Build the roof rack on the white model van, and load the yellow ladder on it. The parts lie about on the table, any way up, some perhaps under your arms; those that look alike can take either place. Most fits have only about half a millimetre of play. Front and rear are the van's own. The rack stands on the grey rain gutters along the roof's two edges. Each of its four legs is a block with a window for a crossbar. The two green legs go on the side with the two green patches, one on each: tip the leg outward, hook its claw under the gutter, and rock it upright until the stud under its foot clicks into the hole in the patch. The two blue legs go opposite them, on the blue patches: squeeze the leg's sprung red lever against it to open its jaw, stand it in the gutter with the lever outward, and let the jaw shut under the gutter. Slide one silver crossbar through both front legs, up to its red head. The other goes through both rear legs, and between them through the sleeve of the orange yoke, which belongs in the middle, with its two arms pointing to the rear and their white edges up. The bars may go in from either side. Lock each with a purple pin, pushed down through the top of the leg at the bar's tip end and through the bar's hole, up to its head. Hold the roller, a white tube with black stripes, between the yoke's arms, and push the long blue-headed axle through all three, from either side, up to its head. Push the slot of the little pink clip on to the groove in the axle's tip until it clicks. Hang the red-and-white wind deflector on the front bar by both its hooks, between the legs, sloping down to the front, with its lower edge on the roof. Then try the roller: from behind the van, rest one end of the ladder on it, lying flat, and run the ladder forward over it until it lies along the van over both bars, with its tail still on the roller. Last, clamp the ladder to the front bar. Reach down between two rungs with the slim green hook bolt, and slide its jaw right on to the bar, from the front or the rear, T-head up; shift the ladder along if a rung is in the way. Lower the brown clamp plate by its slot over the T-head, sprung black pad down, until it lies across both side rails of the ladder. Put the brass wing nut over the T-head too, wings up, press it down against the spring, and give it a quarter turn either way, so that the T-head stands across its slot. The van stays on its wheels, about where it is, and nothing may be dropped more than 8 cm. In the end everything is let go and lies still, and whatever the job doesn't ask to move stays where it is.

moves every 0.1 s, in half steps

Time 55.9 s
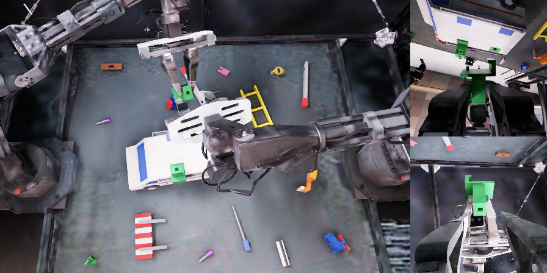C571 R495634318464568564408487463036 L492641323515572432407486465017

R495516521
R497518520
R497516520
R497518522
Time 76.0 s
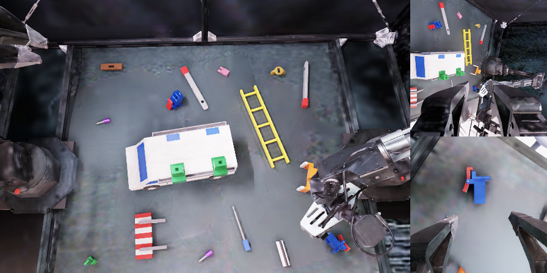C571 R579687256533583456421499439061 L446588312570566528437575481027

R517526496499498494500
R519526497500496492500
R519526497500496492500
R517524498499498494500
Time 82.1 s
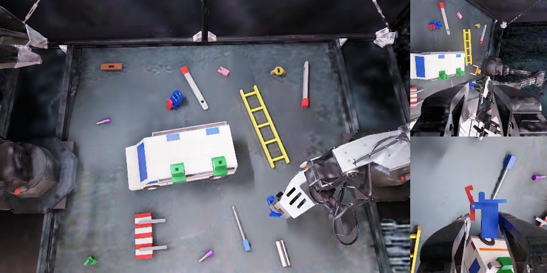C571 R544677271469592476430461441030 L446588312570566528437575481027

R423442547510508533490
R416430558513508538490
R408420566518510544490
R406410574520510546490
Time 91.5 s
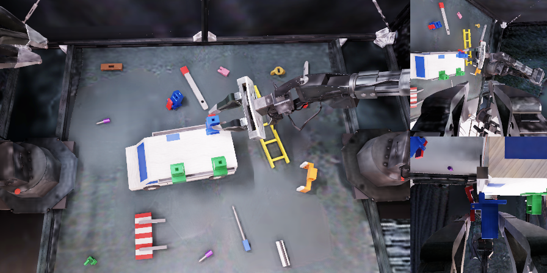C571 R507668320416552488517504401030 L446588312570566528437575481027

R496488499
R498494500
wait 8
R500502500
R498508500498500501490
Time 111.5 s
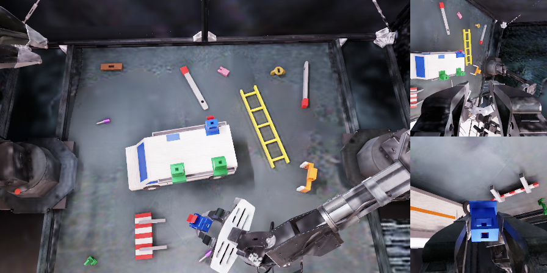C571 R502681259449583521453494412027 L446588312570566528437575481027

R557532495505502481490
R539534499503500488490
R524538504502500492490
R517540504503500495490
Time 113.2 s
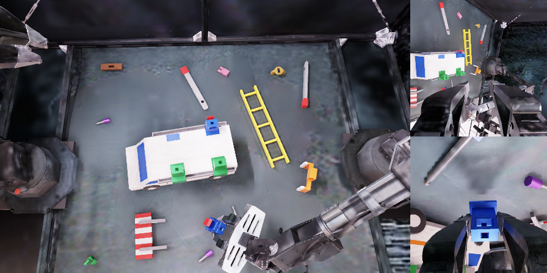C571 R510694258457587523452500412027 L446588312570566528437575481027

R505508503
R504504501
R501504502
hold
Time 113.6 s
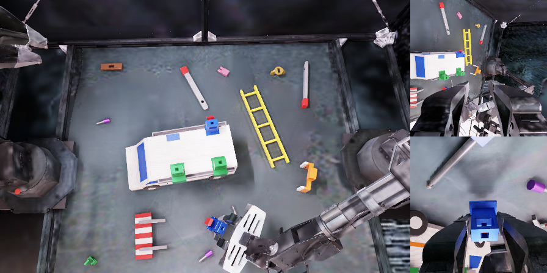C571 R511695259458588524452501412027 L446588312570566528437575481027

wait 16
R502504499
R502512499
R500514500498502500490
R500514498
R500516498
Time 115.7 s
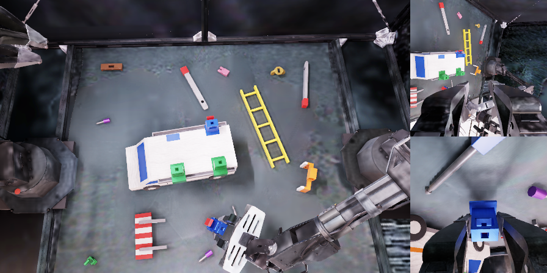C571 R511697258458588524453501412027 L446588312570566528437575481027

R500514498
R500514500
R500516500
R500516500
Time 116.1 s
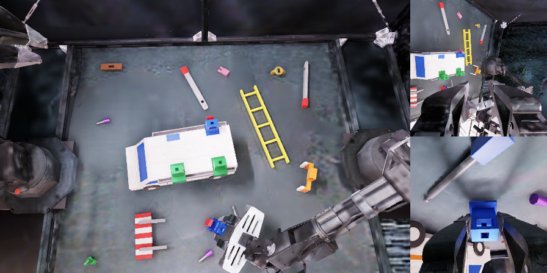C571 R511700258458588524452501412027 L446588312570566528437575481027

R500508500
R501504502
hold
R502504500
R500500500500500500490
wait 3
R500502500500500500524
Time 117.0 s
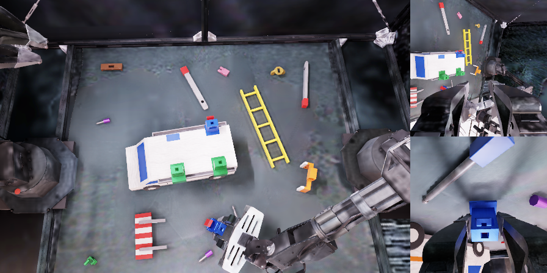C571 R511700258458588523453501412029 L446588312570566528437575481027

R500500500500500500524
R500500500500500500520
hold
hold
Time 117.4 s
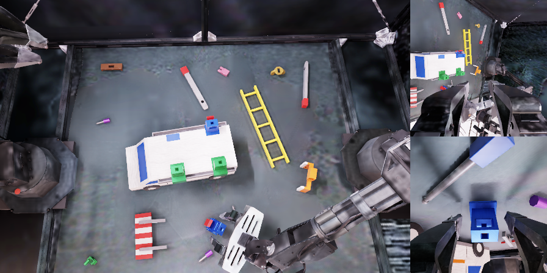C571 R511701258458588523453501412050 L446588312570566528437575481027

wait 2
R504494499
R507486498
R514470493
R518452486
R519442480
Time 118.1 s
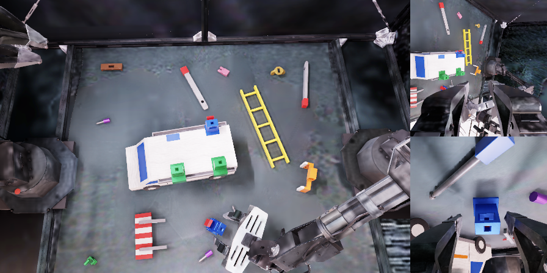C571 R513697258459588524452502412050 L446588312570566528437575481027

R523442481
R514458487
R506474491
R501486494
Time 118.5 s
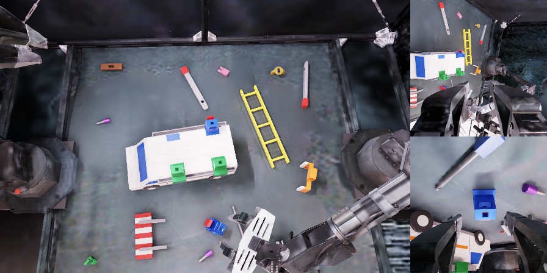C571 R516692257459588524452501412050 L446588312570566528437575481027

R499488494
R499486494
R499488494
R499490494
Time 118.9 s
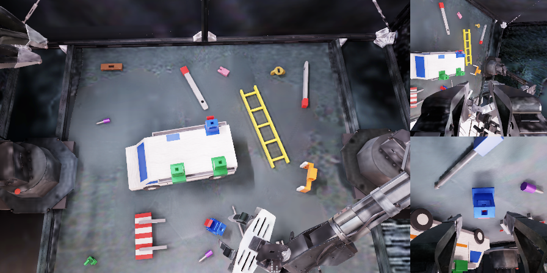C571 R516691256458588524452501412050 L446588312570566528437575481027

R500494498
R499496498
hold
hold
hold
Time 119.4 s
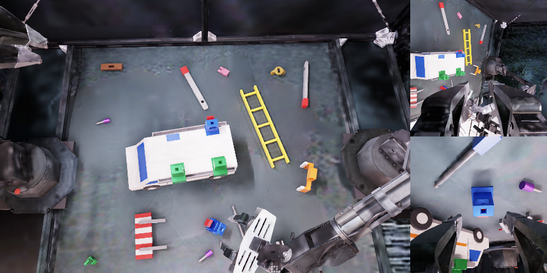C571 R516691256458588523453501412050 L446588312570566528437575481027

R500476500496506501511
R500452500493510502511
R496454499484522506506
R496470501477530509500
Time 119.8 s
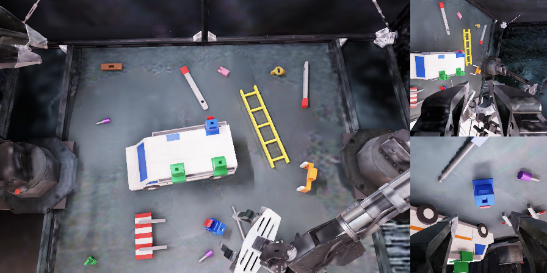C571 R517686256459588523448498415060 L446588312570566528437575481027

R495486503473536508500
R495492505471538507500
R493494511471540509500
R493494511471540509500
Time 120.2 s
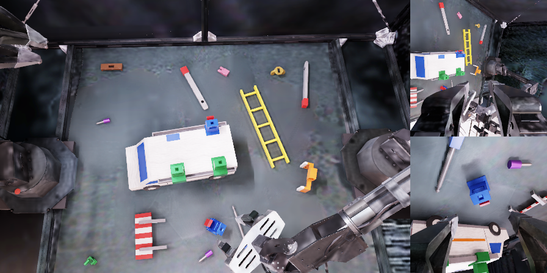C571 R517684255458589516430480432060 L446588312570566528437575481027

R495496511471538507500
R498498510471538507500
R499500512471540507500
R499502512471540507500
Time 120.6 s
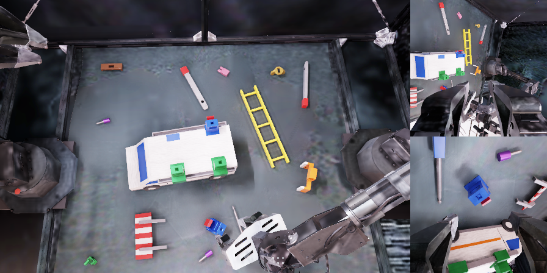C571 R517684256457590511418466454060 L446588312570566528437575481027

R499502512474540506500
R500500510472538505500
R499500512472538505500
R499500512471540507500
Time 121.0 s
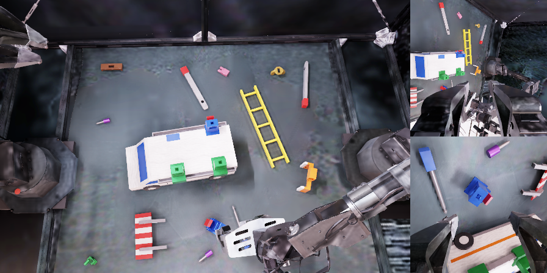C571 R517683256455589506412457479060 L446588312570566528437575481027

R499500514473540508500
R499502512473538508500
R497500512471538507500
R497500514471540507500
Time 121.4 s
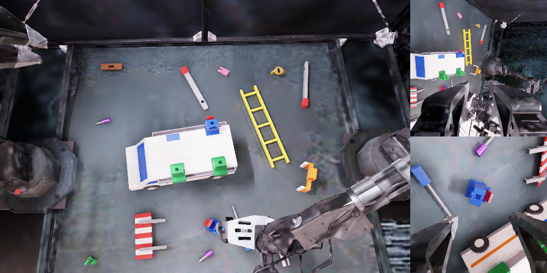C571 R517683257452588502413452507060 L446588312570566528437575481027

R497500514471540507500
R498500510471540507500
R495512511480530505500
R491520510487520503500
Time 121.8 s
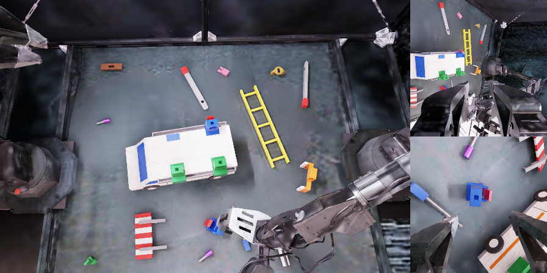C571 R517683257449586499418451530060 L446588312570566528437575481027

R492524508491512502500
R491528510494510501500
R493530511494510499500
R496532509494510499500
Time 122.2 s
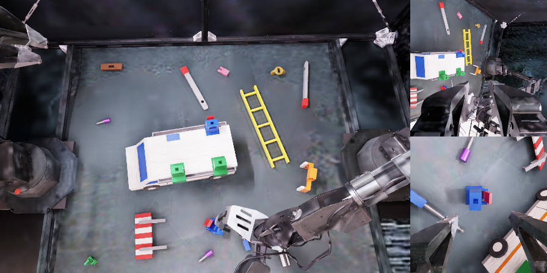C571 R516685258447585498421451536060 L446588312570566528437575481027

R496532509494512499500
R496528509496510499500
R498522510499506498500
R498516510
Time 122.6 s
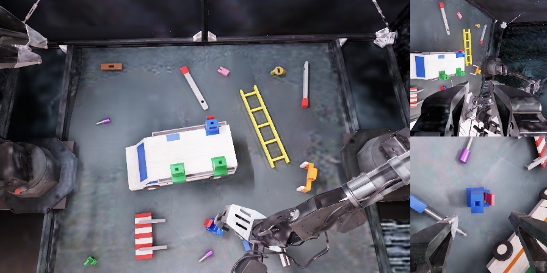C571 R516687258446584498422451539060 L446588312570566528437575481027

R498514510
R500516510
R498514508
R498510508
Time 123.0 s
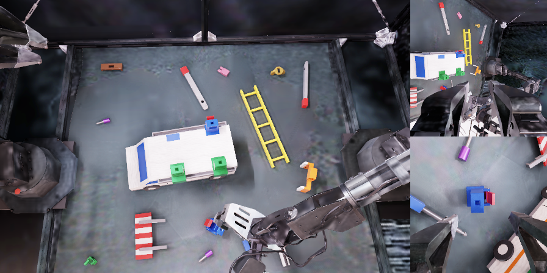C571 R515688258447585498422452540060 L446588312570566528437575481027

R499506504
hold
hold
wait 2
R492516500
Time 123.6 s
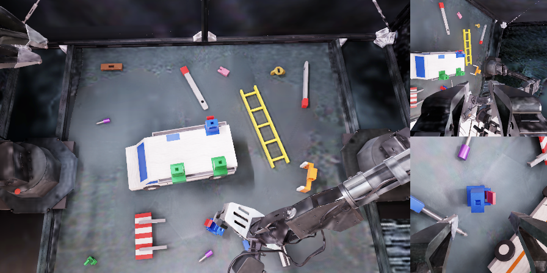C571 R515689259447585498422452541060 L446588312570566528437575481027

R486528499500502500500
R479530501
R480520499
R478510497
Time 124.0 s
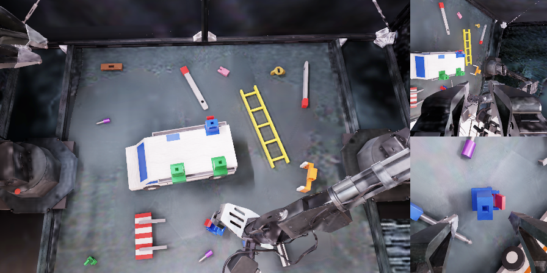C571 R514696259449586499422453541060 L446588312570566528437575481027

R478504497
R479502495
R478502497
R478502497
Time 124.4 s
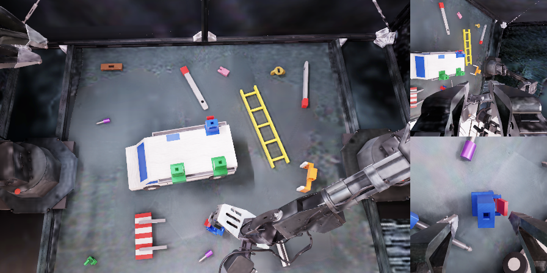C571 R512699259449586499422453541060 L446588312570566528437575481027

R477500494
R481498493
R483492494
R486488497
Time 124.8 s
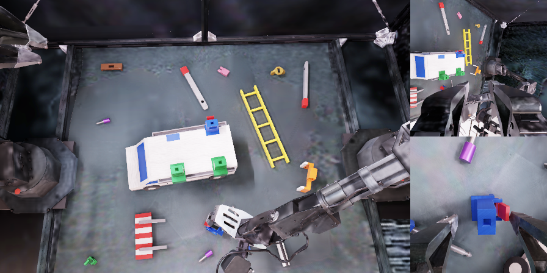C571 R511700259449586500422453541060 L446588312570566528437575481027

R486486497
R487488495
R487488495
R491490496
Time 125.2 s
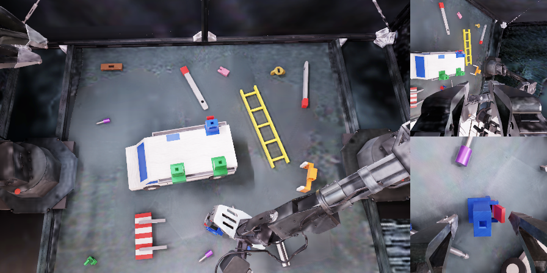C571 R510699259448585499422453541060 L446588312570566528437575481027

R496494499
R498496500
hold
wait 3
R500498500500502500460
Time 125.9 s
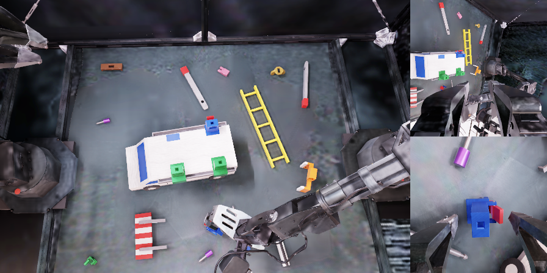C571 R510699259447585499422452541061 L446588312570566528437575481027

R498498500500500502460
R500500500500500500460
R502500499500500500470
R502500500500502500470
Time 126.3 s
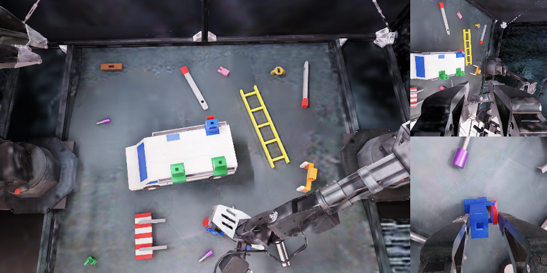C571 R510699259447585499423452542030 L446588312570566528437575481027

R502500500500500500470
hold
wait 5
R500470500
R500442502500502500490
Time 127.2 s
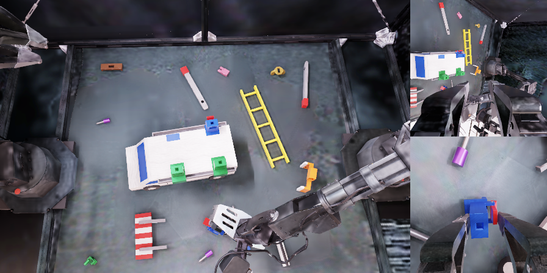C571 R510697259447585500422452541030 L446588312570566528437575481027

R490404514496508499490
R482378524492514498490
R473368543489524495490
R468368556485528492490
